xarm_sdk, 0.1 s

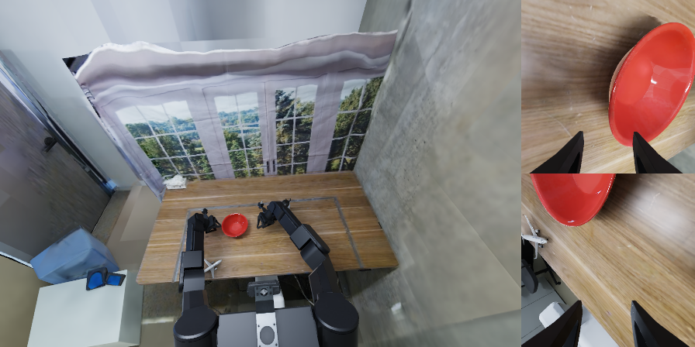R 533 -14 117, -26 55 -79, 35 -71 -61, 40. L 569 248 87, 12 -56 -82, 19 -80 57, 40. Camera -65 0 1227, 68 -3 -74, -8 -100 -3
right.set_servo_cartesian([532.7, -14.1, 117.2, -142.5, -0.8, 25.9])
right.set_gripper_position(339)
left.set_servo_cartesian([568.8, 248.1, 87.1, 145.2, 0.3, 12.9])
left.set_gripper_position(340)

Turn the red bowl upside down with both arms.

right.set_servo_cartesian([532.0, -15.2, 109.4, -144.9, -0.1, 26.9])
right.set_gripper_position(331)
left.set_servo_cartesian([572.2, 242.7, 83.8, 144.6, 0.2, 12.7])
left.set_gripper_position(338)
